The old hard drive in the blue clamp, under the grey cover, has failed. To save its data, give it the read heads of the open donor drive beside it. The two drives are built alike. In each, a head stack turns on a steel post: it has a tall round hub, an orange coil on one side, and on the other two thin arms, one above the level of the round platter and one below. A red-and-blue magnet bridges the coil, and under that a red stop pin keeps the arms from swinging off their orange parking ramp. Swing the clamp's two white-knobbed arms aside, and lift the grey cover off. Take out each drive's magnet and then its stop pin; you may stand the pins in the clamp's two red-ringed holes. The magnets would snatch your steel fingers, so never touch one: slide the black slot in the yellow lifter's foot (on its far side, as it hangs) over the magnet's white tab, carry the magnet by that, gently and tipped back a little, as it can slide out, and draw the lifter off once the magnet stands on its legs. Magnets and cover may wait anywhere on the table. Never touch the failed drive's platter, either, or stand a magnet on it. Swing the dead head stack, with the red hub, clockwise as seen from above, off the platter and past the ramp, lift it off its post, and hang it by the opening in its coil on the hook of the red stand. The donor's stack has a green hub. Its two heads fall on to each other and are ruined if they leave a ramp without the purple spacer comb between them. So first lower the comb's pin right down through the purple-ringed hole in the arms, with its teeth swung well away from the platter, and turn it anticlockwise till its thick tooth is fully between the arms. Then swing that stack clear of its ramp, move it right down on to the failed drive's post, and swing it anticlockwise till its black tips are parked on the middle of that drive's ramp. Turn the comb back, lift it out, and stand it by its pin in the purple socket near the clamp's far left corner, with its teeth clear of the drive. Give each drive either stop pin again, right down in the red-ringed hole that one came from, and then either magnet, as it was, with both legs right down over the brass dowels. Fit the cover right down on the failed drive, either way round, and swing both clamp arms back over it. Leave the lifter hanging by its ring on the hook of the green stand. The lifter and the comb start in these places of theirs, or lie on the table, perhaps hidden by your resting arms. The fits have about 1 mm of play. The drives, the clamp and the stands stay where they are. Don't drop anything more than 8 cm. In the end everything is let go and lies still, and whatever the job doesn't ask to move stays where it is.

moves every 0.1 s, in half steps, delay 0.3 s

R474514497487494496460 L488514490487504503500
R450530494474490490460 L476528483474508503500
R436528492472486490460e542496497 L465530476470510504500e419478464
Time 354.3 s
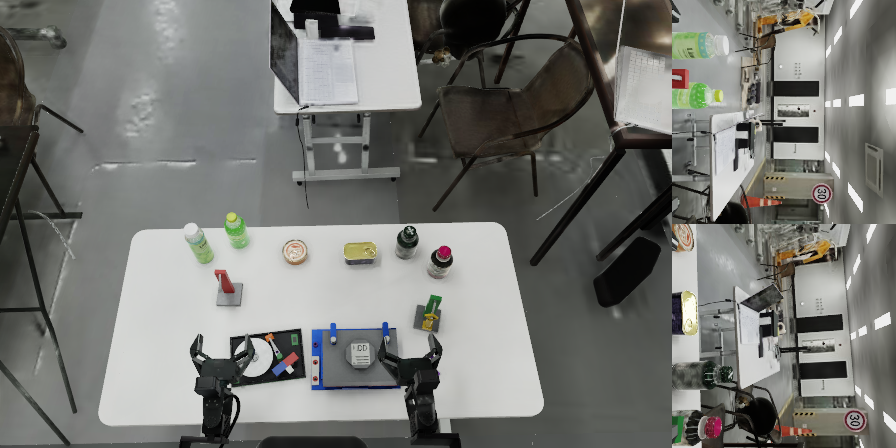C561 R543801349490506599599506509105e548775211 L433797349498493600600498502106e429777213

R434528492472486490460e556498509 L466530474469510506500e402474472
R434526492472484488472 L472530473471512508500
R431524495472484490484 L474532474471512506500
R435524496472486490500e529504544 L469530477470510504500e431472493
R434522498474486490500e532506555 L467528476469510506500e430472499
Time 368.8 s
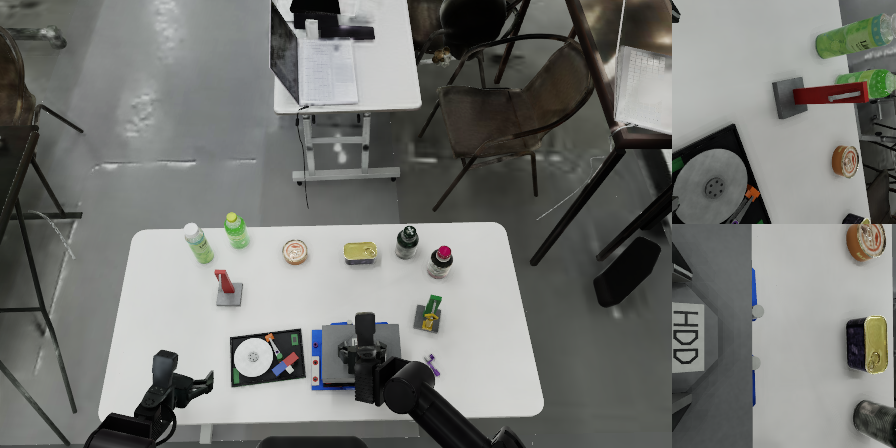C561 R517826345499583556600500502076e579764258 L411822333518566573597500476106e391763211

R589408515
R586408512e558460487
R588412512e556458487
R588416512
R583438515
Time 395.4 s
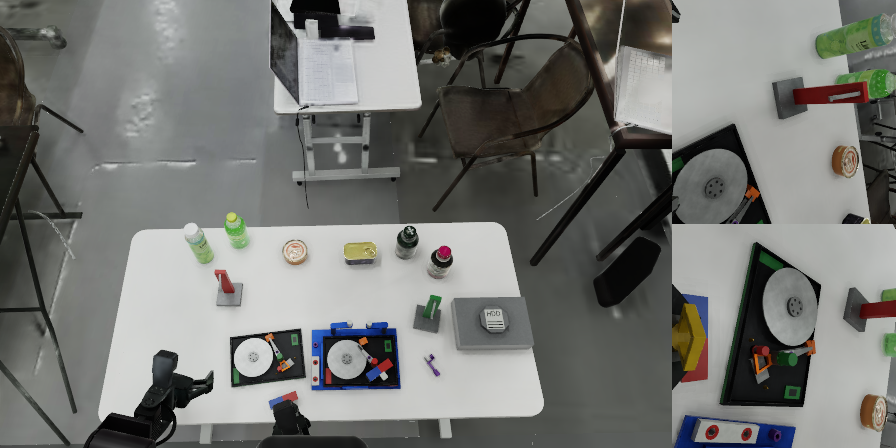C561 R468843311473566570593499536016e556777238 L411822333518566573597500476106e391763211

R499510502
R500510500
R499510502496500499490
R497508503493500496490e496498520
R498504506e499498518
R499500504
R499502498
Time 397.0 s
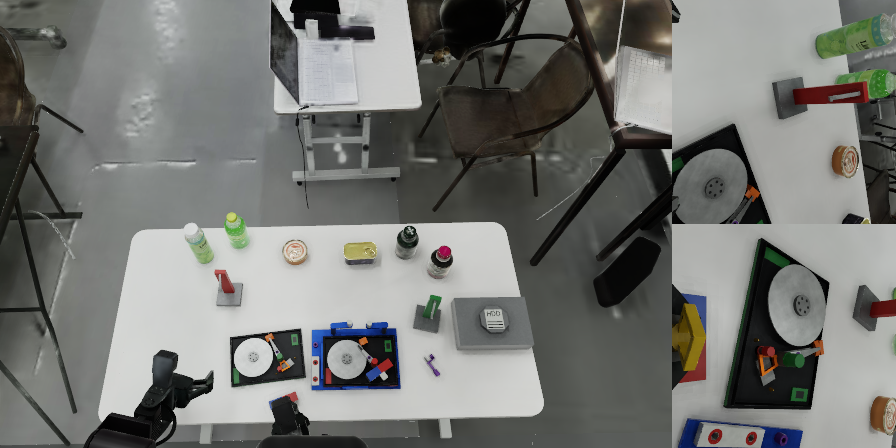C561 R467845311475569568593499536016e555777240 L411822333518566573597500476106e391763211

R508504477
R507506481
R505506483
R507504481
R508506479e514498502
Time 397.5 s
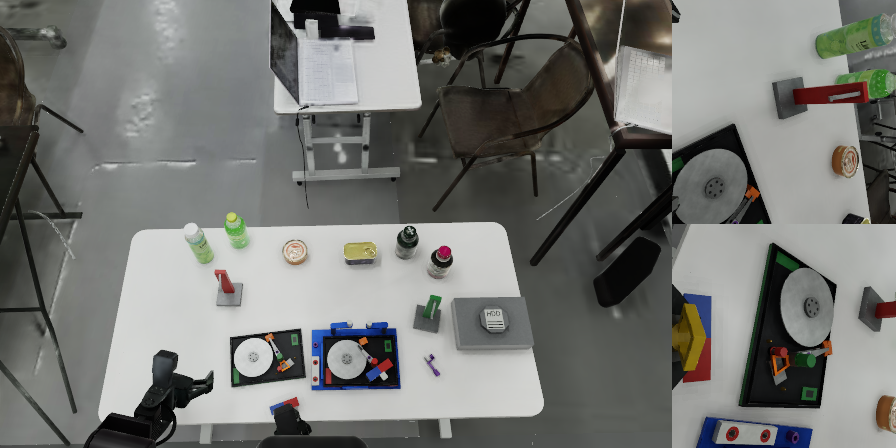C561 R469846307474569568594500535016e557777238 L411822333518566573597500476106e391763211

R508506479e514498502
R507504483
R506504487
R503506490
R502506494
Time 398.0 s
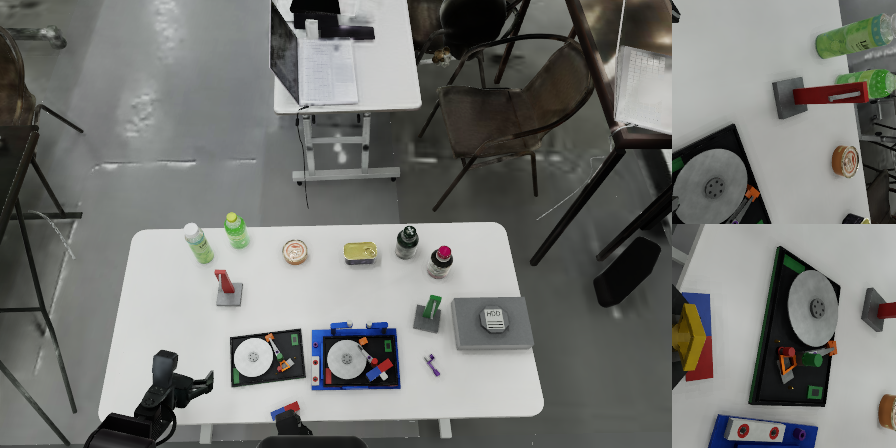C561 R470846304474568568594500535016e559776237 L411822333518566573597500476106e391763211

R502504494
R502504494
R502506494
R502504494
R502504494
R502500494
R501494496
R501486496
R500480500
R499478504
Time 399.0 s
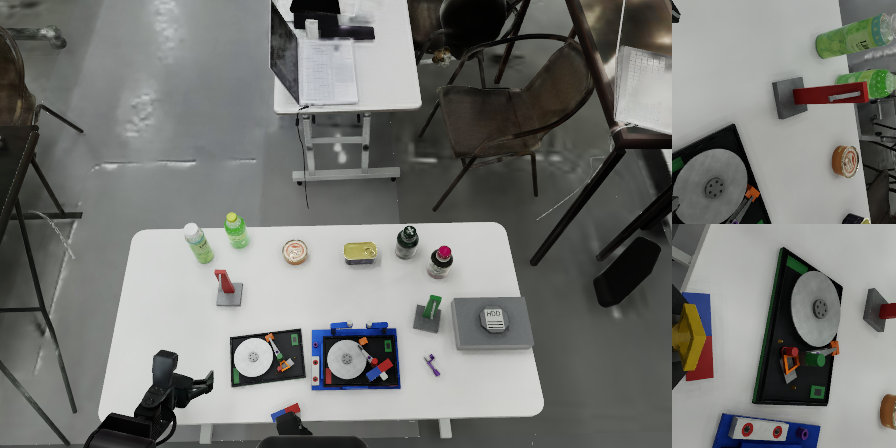C561 R470846303474569568594500535016e559776237 L411822333518566573597500476106e391763211

R498480506
R495486519506500502490
R491490531508500502490
R491490533508502502490
R492490529507502504490
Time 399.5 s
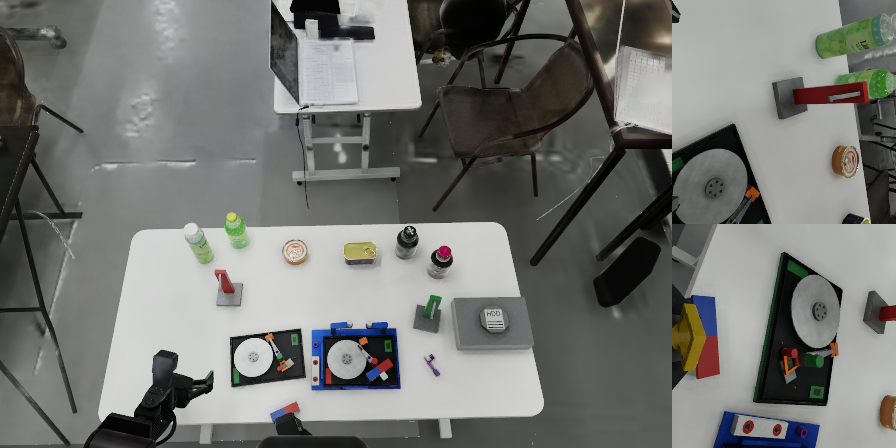C561 R470843302474569567593500536016e561776237 L411822333518566573597500476106e391763211

R492492527507502504490
R497492526506500502490
R495490524506500502490
R495490526508502502490
R494492521506502502490
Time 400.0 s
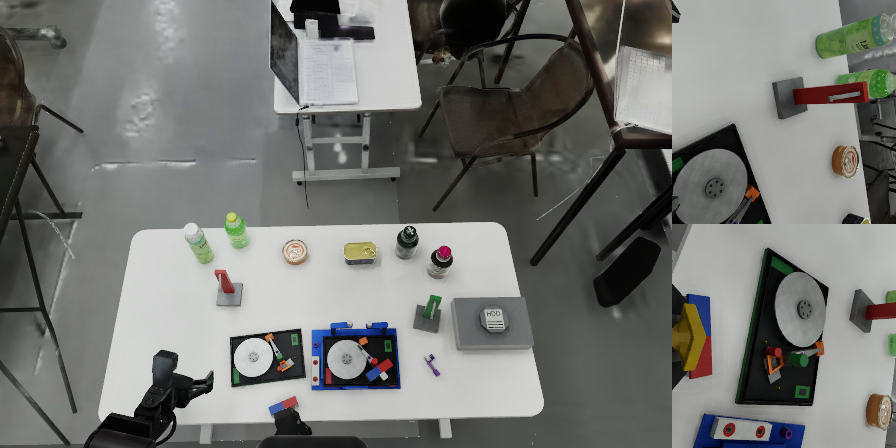C561 R469843306474566570593500536016e559776239 L411822333518566573597500476106e391763211

R496492515e499498516
R497492512e502498515
R497492510
R500494506
R500494506
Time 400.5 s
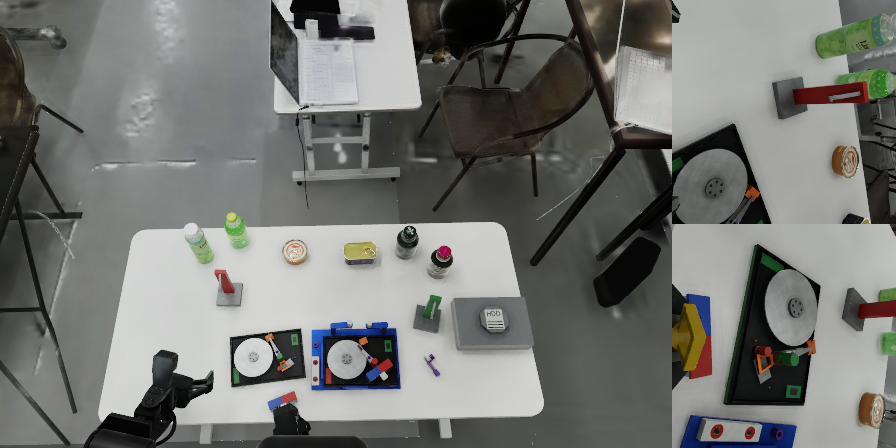C561 R468843309474564572594499535016e558776240 L411822333518566573597500476106e391763211

R500494506
R498494506
R499496504
hold
hold
hold
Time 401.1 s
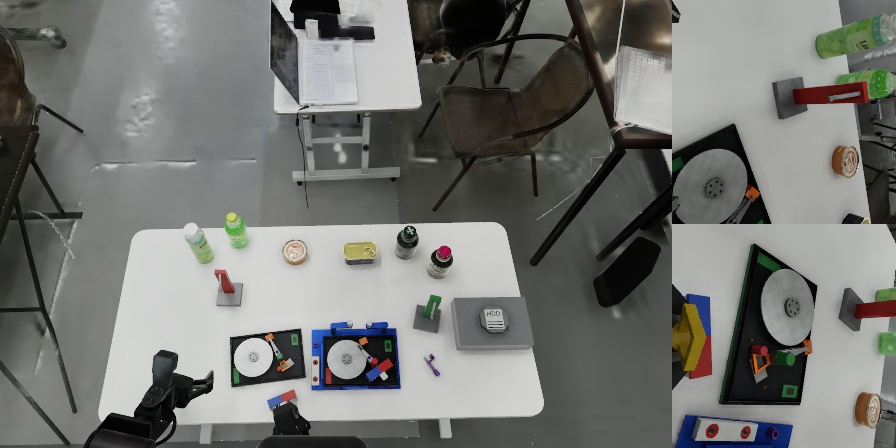C561 R468842310473564572594499535016e558776241 L411822333518566573597500476106e391763211

R500506500496500499490
R500512500492500498490
R500510500494500498490
R500510500
R500514500496500499490
R498514499
R499512502494500498490
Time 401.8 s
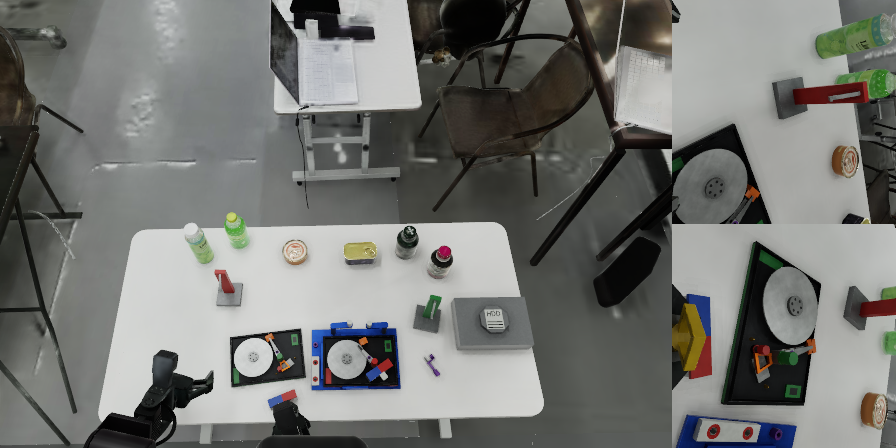C561 R468843310474566571594499535016e557776242 L411822333518566573597500476106e391763211

R500510500
R500504500
R499504498
R499504498
R501504496
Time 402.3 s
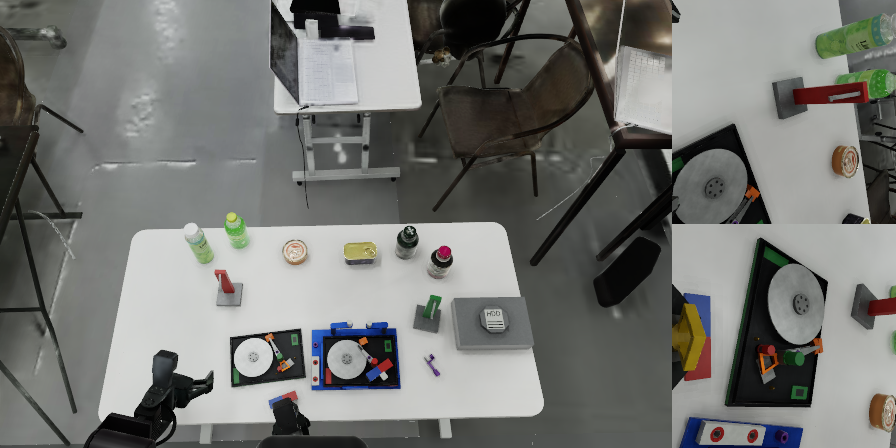C561 R468845311475568569594500535016e556776243 L411822333518566573597500476106e391763211

R501504496
R501504498
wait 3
R502504484
R505508474498500499490
R505508474
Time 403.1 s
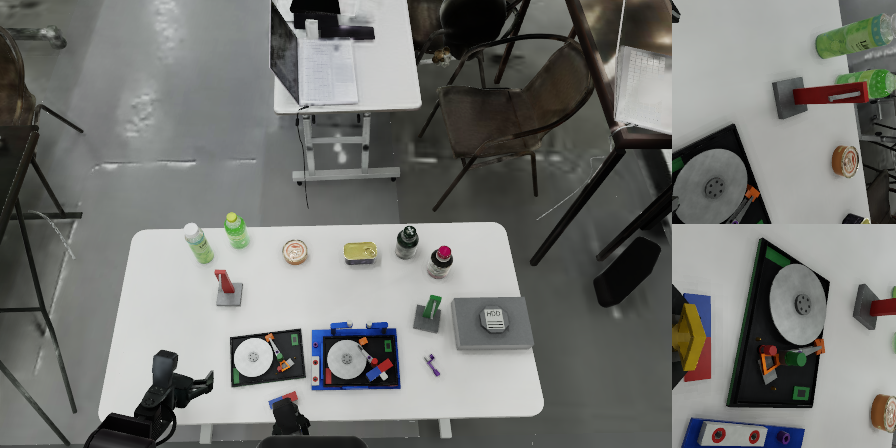C561 R468846311475568569594500535016e556776242 L411822333518566573597500476106e391763211

R504502480
R505500481
R504500485
R504500487
R504498487
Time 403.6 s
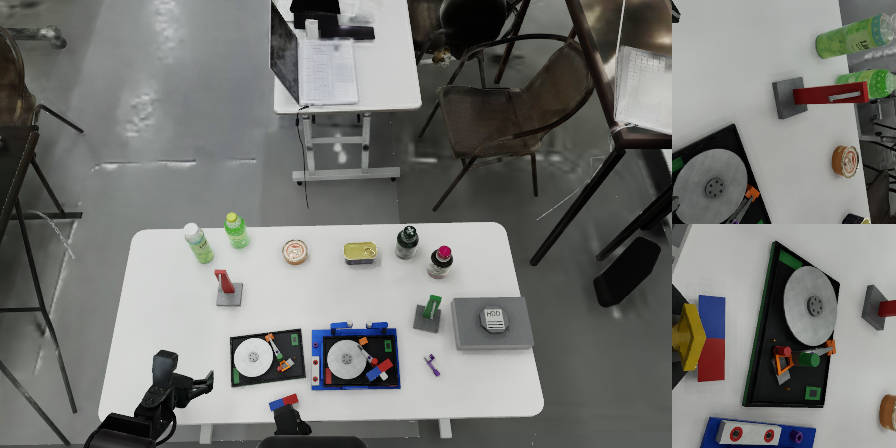C561 R469847306475569568594500535016e557776240 L411822333518566573597500476106e391763211

R504498485
R504498485
R504498487
R503500490
R501500496e506498508
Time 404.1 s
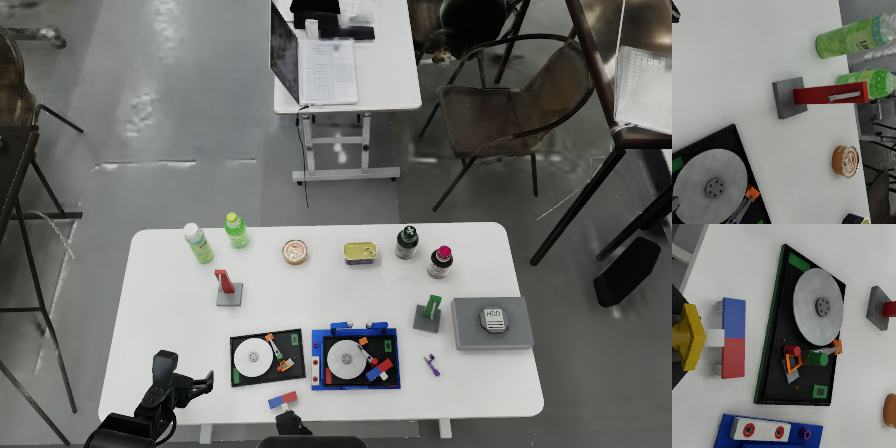C561 R470847303475569568594500535016e559776239 L411822333518566573597500476106e391763211

R499498498e504498509
hold
hold
hold
R531490500500496500490
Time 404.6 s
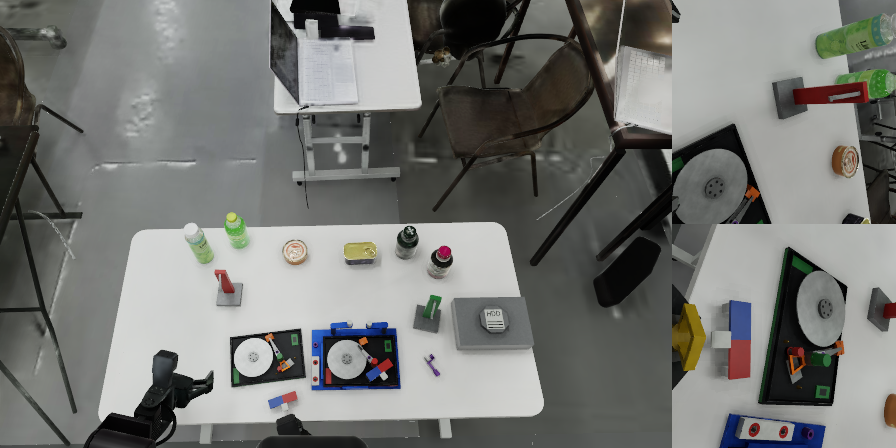C561 R470847302475569568594500535016e561776239 L411822333518566573597500476106e391763211

R558482500498494499490
R568480501499494498490
R567480506500494500490
R569482507500494500490
R572484510501494498490
R568486515500494500490
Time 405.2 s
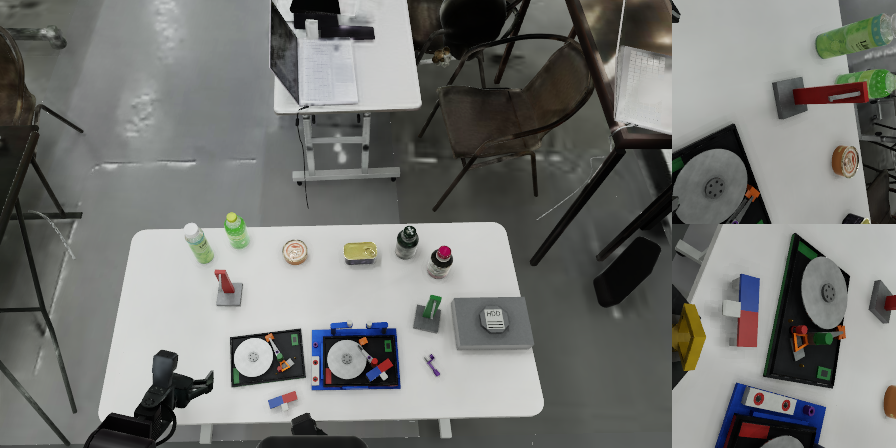C561 R480844301472570566592500539016e571772239 L411822333518566573597500476106e391763211

R571490520500494500490
R565492520501494498490
R562494524501494498490
R565496527500494500490e541470495
R567496529500496500490e537470494
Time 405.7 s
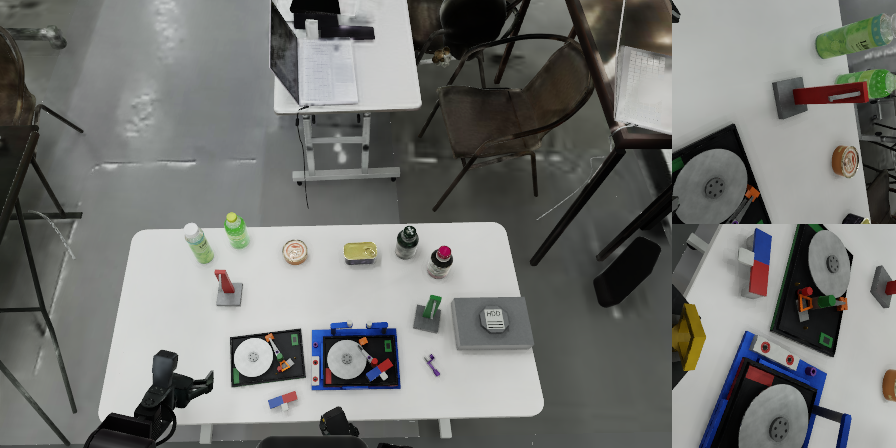C561 R498842304469570564590500544016e587764240 L411822333518566573597500476106e391763211

R567498529501496498490
R564498531500494500490
R565498535501494498490
R566498539501494498490
R562498545501494498490
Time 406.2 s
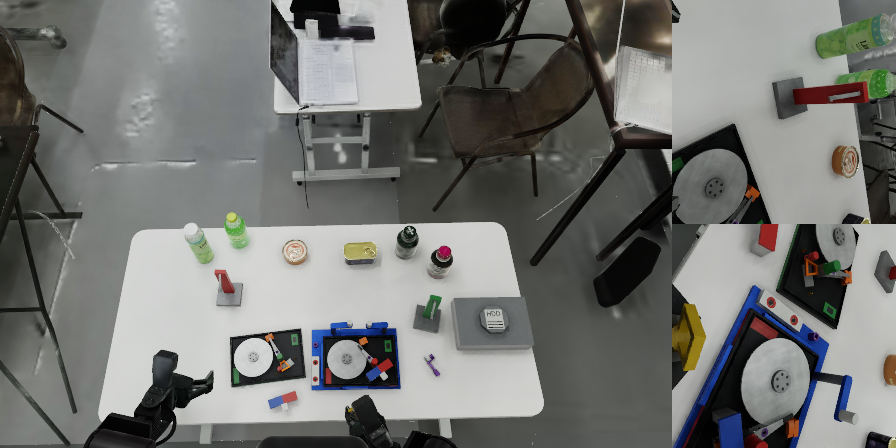C561 R513841310465571561587500549016e596757240 L411822333518566573597500476106e391763211

R562498545
R553496540501496498490
R543498533
R537498529
R527498522500498500490
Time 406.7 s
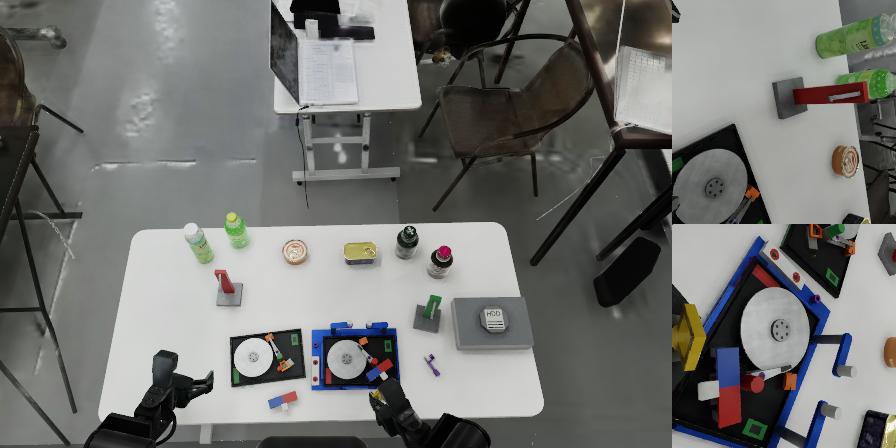C561 R528841319462571559584500554016e602750242 L411822333518566573597500476106e391763211

R522498519
R520496518
R515498513
R512498510500498500490
R503500511
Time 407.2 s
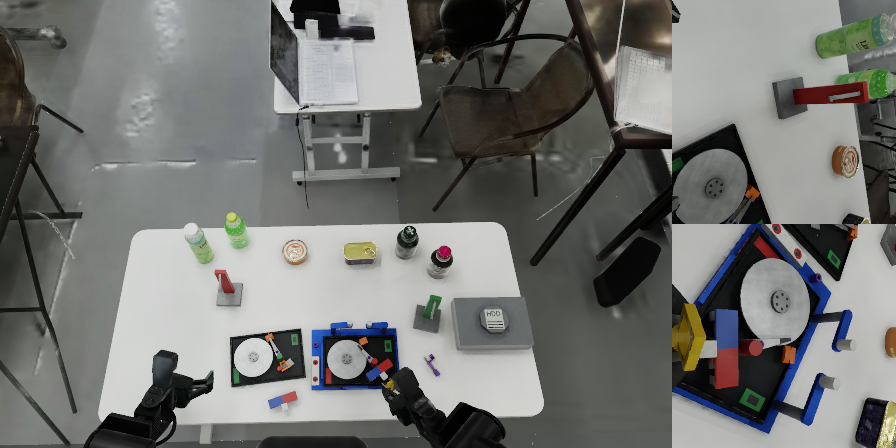C561 R535841324461572558583500556016e604747244 L411822333518566573597500476106e391763211

R498500516
R490500514
R493500510
R496500505
hold
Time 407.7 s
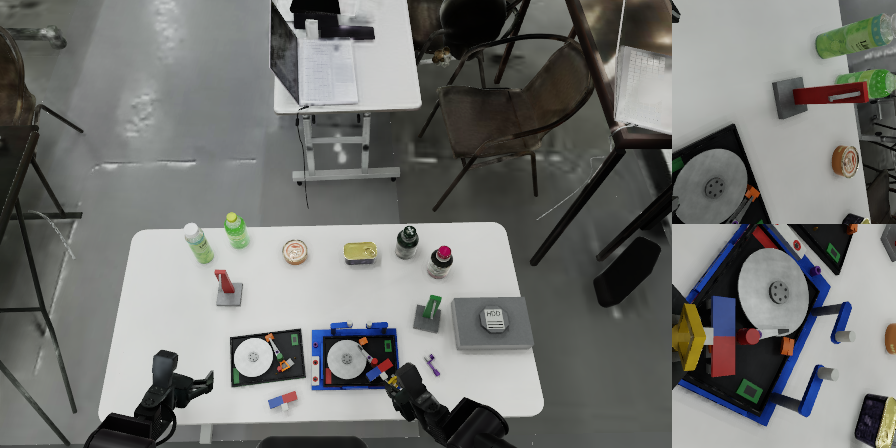C561 R536841326461572557582500557016e604747245 L411822333518566573597500476106e391763211

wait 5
R496498505
R493498509
R492498512
R492500512
R492500512
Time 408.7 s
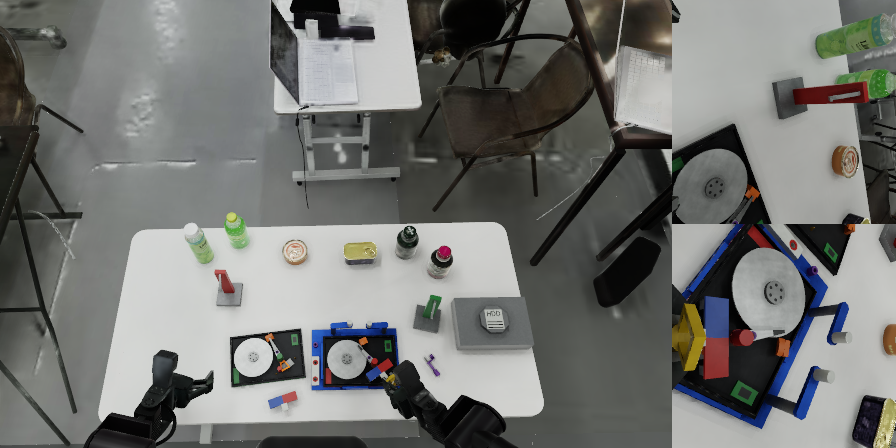C561 R535841328461572557582500557016e603748246 L411822333518566573597500476106e391763211

R492500512
R492500512
R492500512
R493500510
R494500507
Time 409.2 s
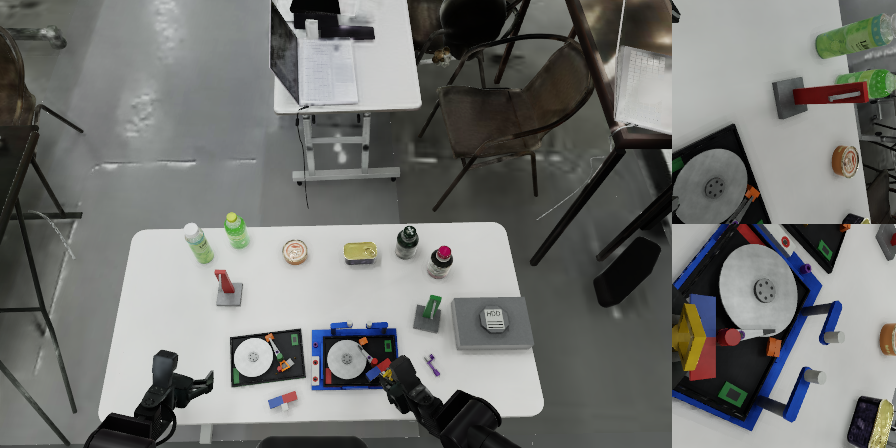C561 R533841331461572558582499557016e601749247 L411822333518566573597500476106e391763211

hold
hold
hold
hold
R502500494
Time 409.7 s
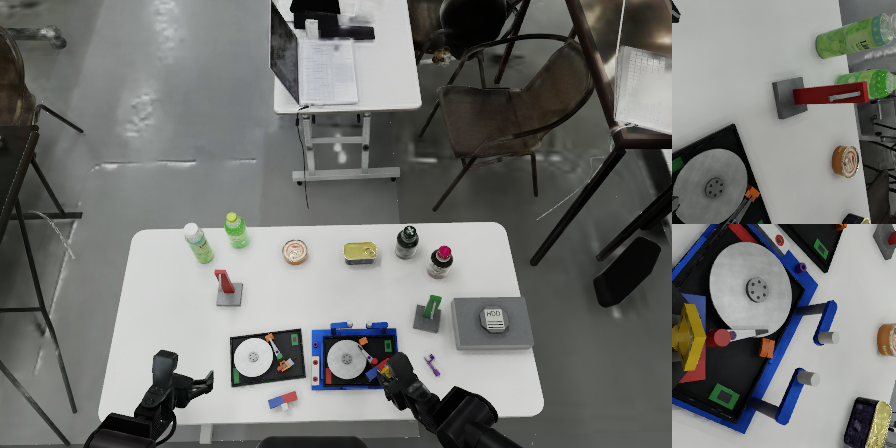C561 R532841332461572558582499557016e600750248 L411822333518566573597500476106e391763211

R502502486501500502490
R502496486503500503490
R501494488505500504490
R502488492507500504490
R503488490507500506490
R502478492510500507490
R502472492514500510490
R502468499510500507490
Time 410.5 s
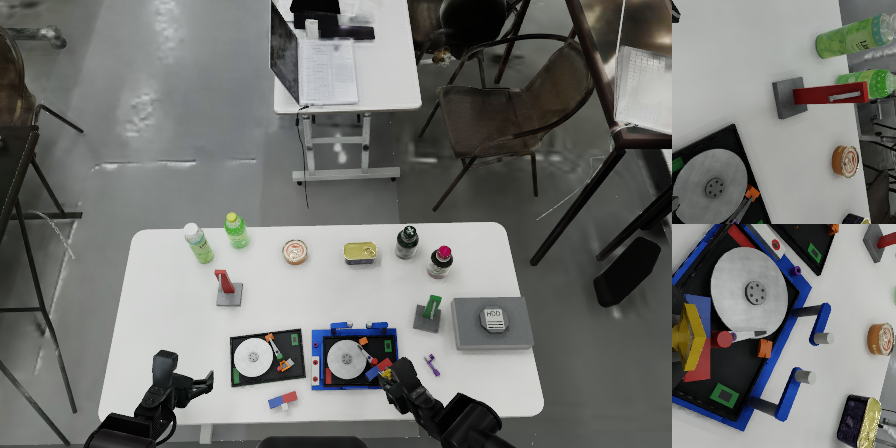C561 R533839331459568561583500556016e602749246 L411822333518566573597500476106e391763211

R501470502
R530482504
R560498502
R563508497
R562510495499500498490
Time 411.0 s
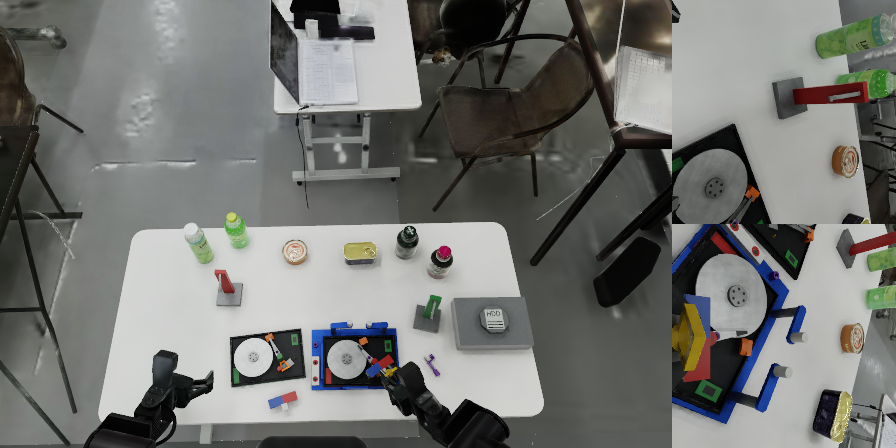C561 R533833331455561565582500557016e604747243 L411822333518566573597500476106e391763211

R566510494
R563510497
R563510497
R568508496499500498490
R564510495
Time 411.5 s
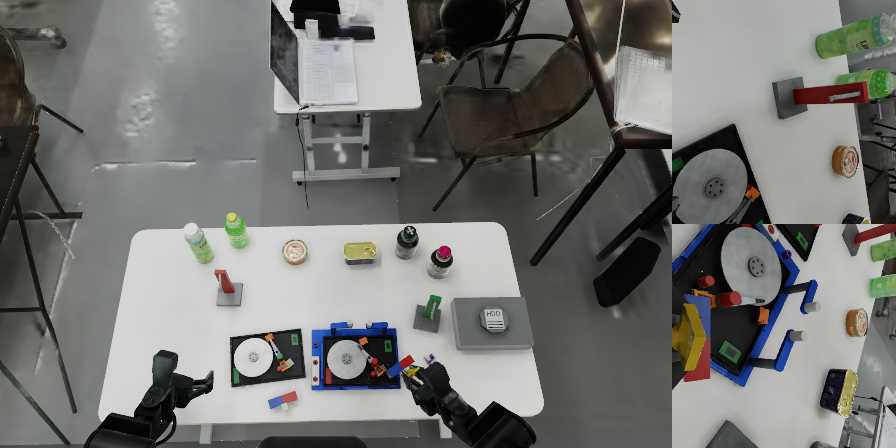C561 R549834330455561565582500557016e608742241 L411822333518566573597500476106e391763211

R561508497
R568508496
R563510497
R561510497e501502488
R566508496
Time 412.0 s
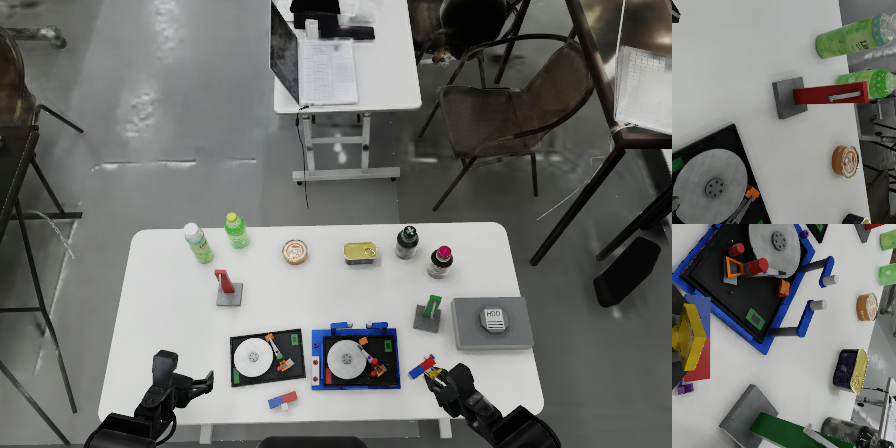C561 R563836330455562565582500557016e610739240 L411822333518566573597500476106e391763211

R562510495
R562510495498502499490
R566510496
R559508498
R559508498
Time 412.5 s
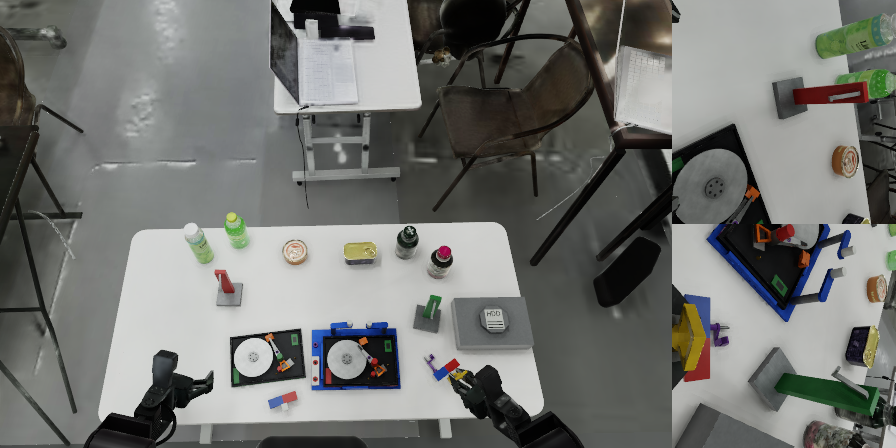C561 R579838329456562565582499557016e610739238 L411822333518566573597500476106e391763211

R559508498499500498490
R558508500
R530500502
R525502501
R527502501
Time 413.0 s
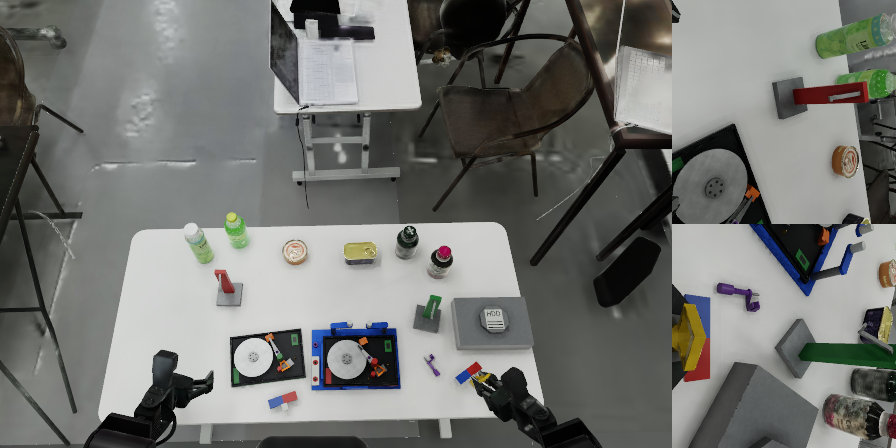C561 R594840328456564564582499557016e609741239 L411822333518566573597500476106e391763211

R530502502
R524500503
R518500501
R515500500
R514500502
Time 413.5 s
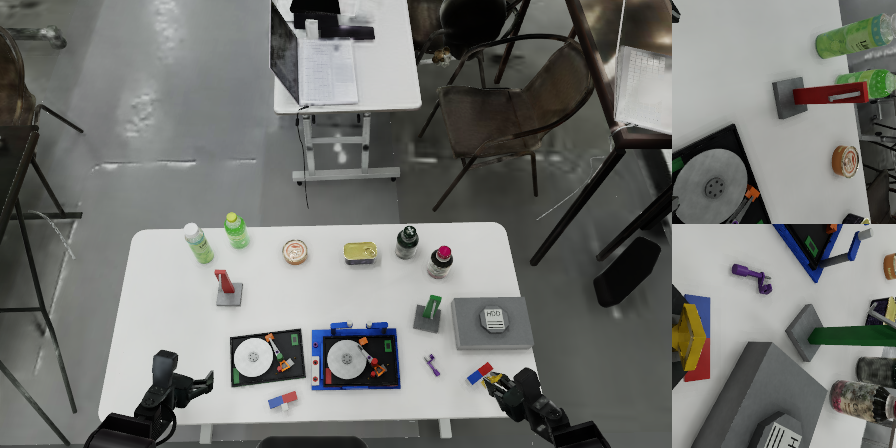C561 R601841328457564564582499557016e607743240 L411822333518566573597500476106e391763211

R514500502
R514500502
R510500503
R503498503
hold
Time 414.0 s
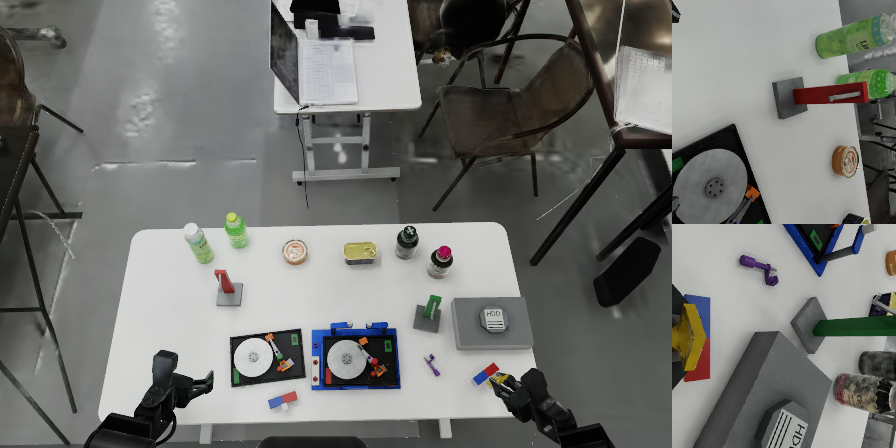C561 R605842328457564564582499557016e606745240 L411822333518566573597500476106e391763211

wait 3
R500504500498500499490
R501512498494500498490
R501516498493500496490
R499512498
R496510501497500497490
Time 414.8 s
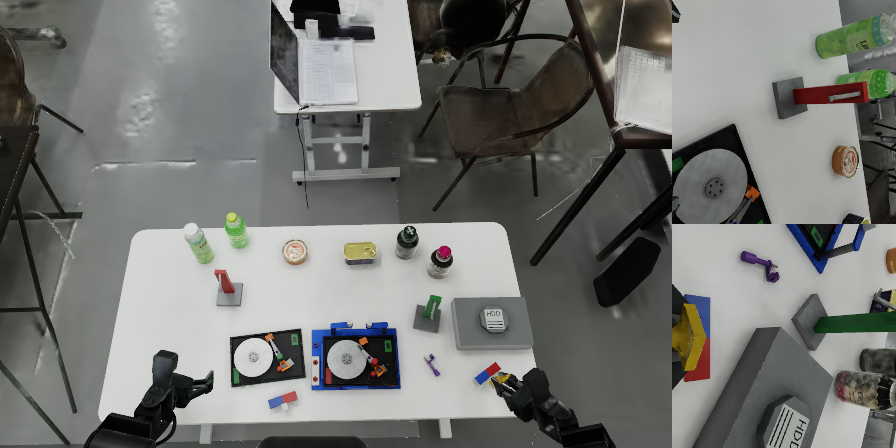C561 R606842328457564563583499556016e606745241 L411822333518566573597500476106e391763211

R496514501495500496490
R494510500
R494504500
R496504499
R497504497
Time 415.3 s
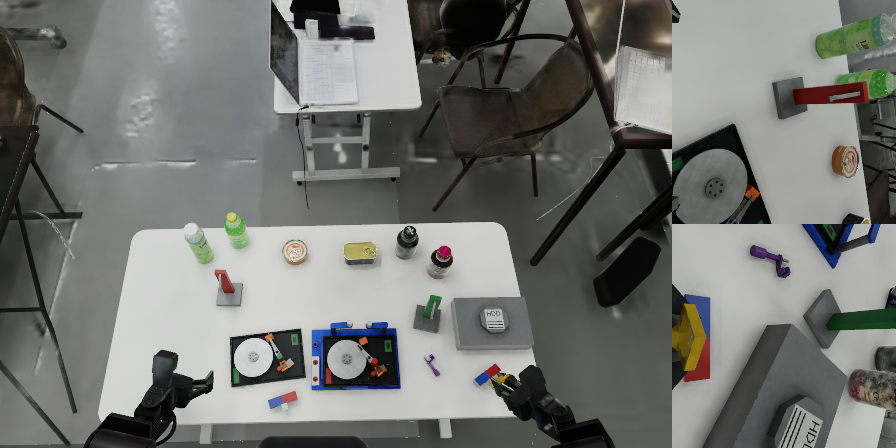C561 R606844328459568561583499556016e606745242 L411822333518566573597500476106e391763211

R499504498
R499504496
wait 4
R504506487
R509508476498500499490
R508508477
R511504482
R511500484
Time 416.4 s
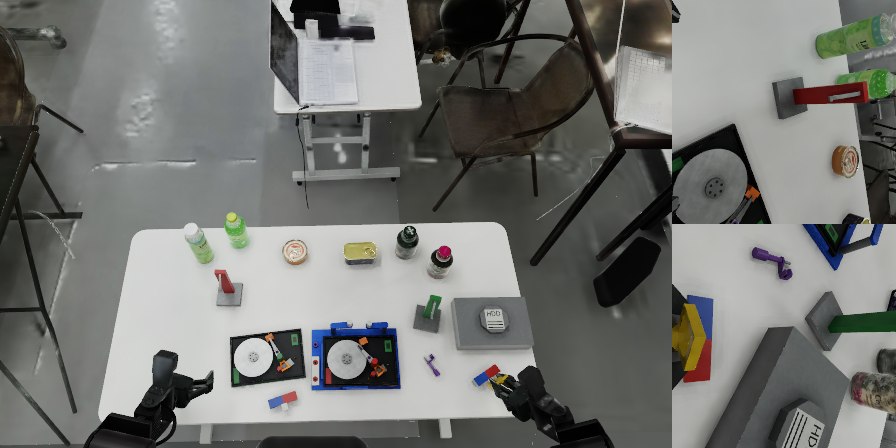C561 R606845327459568561583499556016e606745242 L411822333518566573597500476106e391763211

R510500488
R509500490
R511498491
R512500489
R512498489
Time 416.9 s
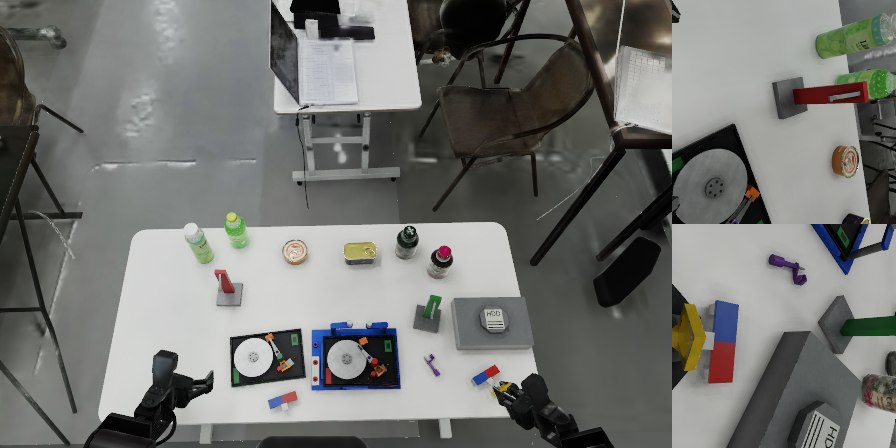C561 R608847323459569560582500557016e606745240 L411822333518566573597500476106e391763211

R511498491
R507498496
R506496500
R503496503
R503496503
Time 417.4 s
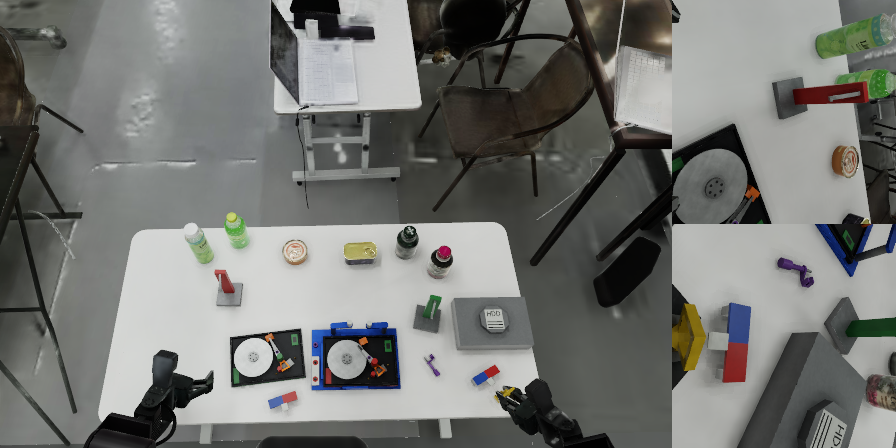C561 R609847320459569560582500557016e606745239 L411822333518566573597500476106e391763211

R501496502
R501496502
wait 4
R500504506496500499490
R499510510495500496490
R496510513495498496490
R494508507
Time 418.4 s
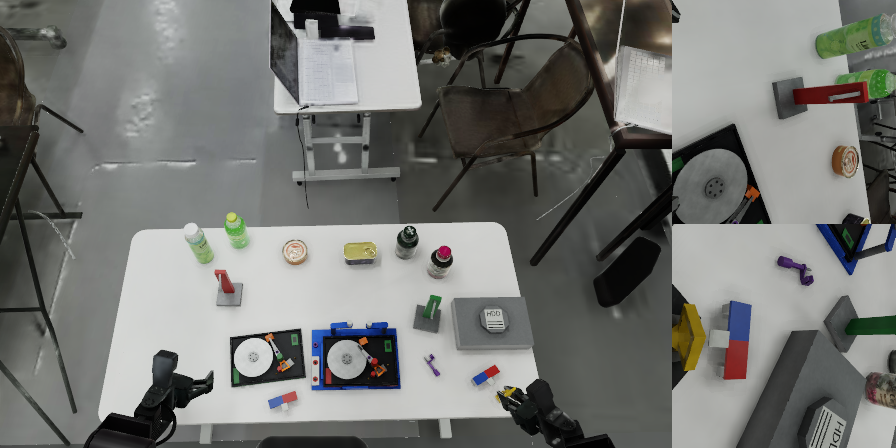C561 R610847320460569560583500556016e606745239 L411822333518566573597500476106e391763211

R497508503
R501514498
R498512499
R498510499
R498504499
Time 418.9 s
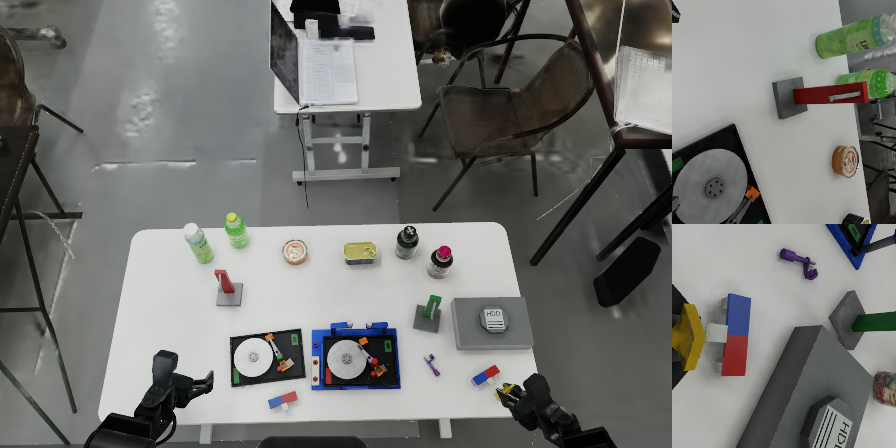C561 R610848322461571558583500556016e605746241 L411822333518566573597500476106e391763211

R499504498
hold
hold
hold
hold
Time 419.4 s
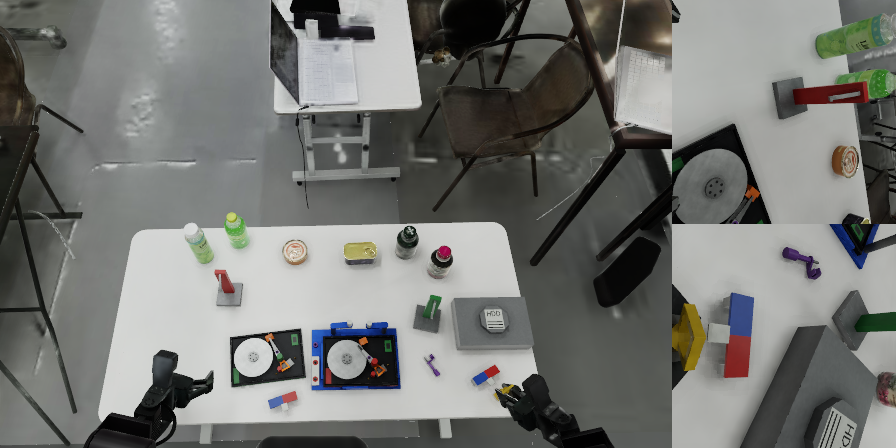C561 R610850322461571558583500556016e604747242 L411822333518566573597500476106e391763211

hold
hold
R498500499501500498522
R498500499501500498522
R501500498500500500518
R501502498500500500505
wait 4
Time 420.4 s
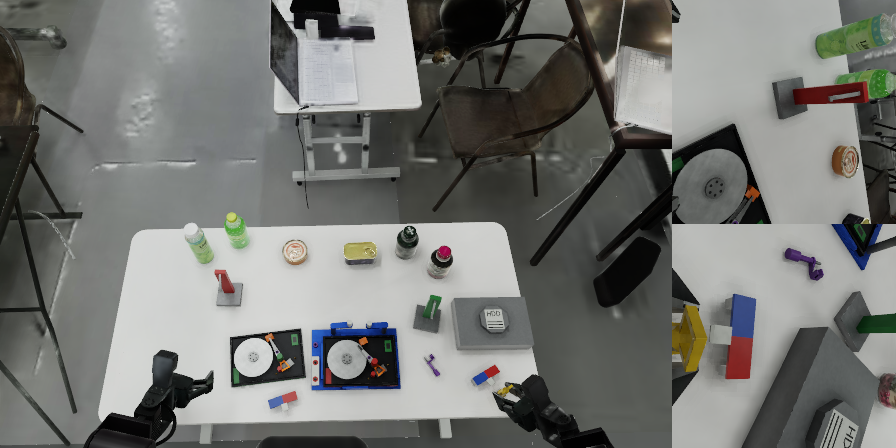C561 R610850322461572558582499557036e604747241 L411822333518566573597500476106e391763211

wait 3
R510482486
R521464471
R532454461
R528456460
R505476447498500499492
R487492434498500499492
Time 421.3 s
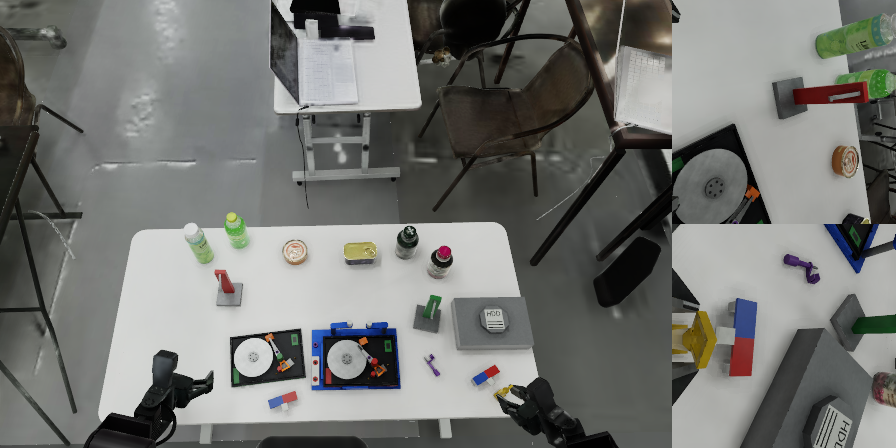C561 R612845319461571558582499557036e608743238 L411822333518566573597500476106e391763211

R475504428498498501495
R461506445
R442504461
R430500489
R431502510
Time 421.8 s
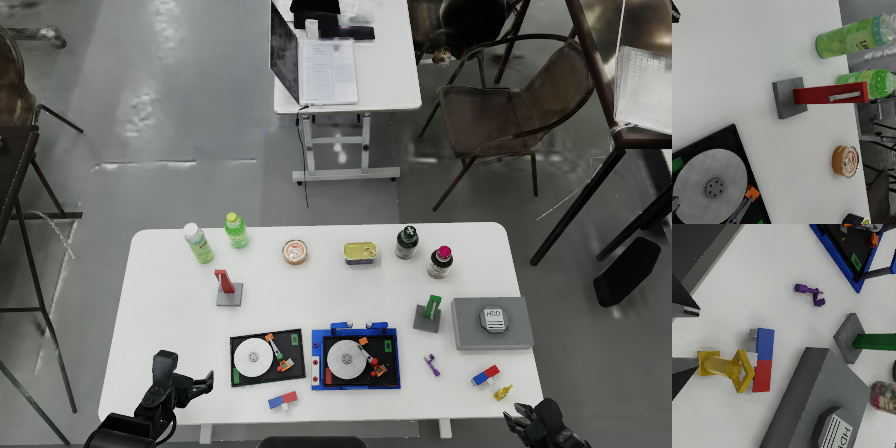C561 R610841306461571559582498557029e614732232 L411822333518566573597500476106e391763211

R445498520
R447496526
R443500534
R440498537
R443498546
